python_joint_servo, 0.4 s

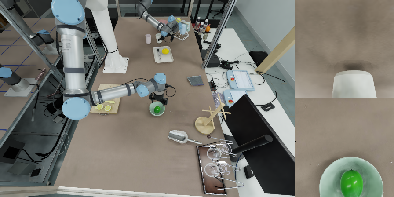R joints 64 -91 102 -78 129 -35, 480 -592 119, 0 0 -100, 93 -36 0, 88. L joints -55 -135 -55 -42 -137 14, 486 456 60, -78 15 -61, -19 -98 -1, 69. Camera 448 -1142 1009, -5 56 -83, 100 5 -3
right.servo_j([1.118, -1.587, 1.787, -1.368, 2.256, -0.614])
right.gripper.move(0.088)
left.servo_j([-0.955, -2.350, -0.965, -0.729, -2.398, 0.246])
left.gripper.move(0.069)

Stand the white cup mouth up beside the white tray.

left.servo_j([-0.930, -2.576, -0.516, -0.675, -2.345, 0.437])
left.gripper.move(0.028)
